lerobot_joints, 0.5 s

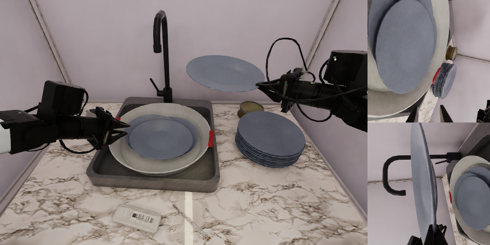R joints 13 76 59 4 -32 82, 389 -221 313, 69 69 -20, -13 -16 -98, 3. L joints -29 77 51 -9 14 -84, 332 175 190, 59 -59 -55, 43 -35 83, 23. Camera -79 1 563, 77 -1 -64, 0 -100 2
{"right_j1.pos": 13.4, "right_j2.pos": 76.1, "right_j3.pos": 58.5, "right_j4.pos": 3.9, "right_j5.pos": -31.7, "right_j6.pos": 81.7, "right_grip.pos": 3, "left_j1.pos": -29.0, "left_j2.pos": 77.2, "left_j3.pos": 50.7, "left_j4.pos": -8.9, "left_j5.pos": 14.0, "left_j6.pos": -83.7, "left_grip.pos": 25}

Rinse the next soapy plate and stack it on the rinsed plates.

{"right_j1.pos": -17.5, "right_j2.pos": 64.0, "right_j3.pos": 42.6, "right_j4.pos": -6.2, "right_j5.pos": -48.9, "right_j6.pos": 69.5, "right_grip.pos": 0, "left_j1.pos": -39.3, "left_j2.pos": 82.7, "left_j3.pos": 37.5, "left_j4.pos": 7.1, "left_j5.pos": -6.7, "left_j6.pos": -96.4, "left_grip.pos": 26}
